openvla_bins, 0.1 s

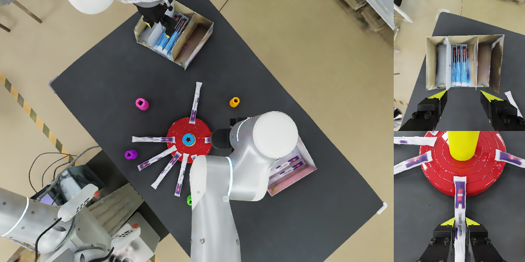R 113 32 824, -16 7 99, -4 -100 6, 16. L -119 -329 710, 0 5 100, 86 51 -3, 59. Camera 845, 0 -5 -100

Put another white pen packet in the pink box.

131 129 116 128 128 134 0 128 128 128 128 128 128 180
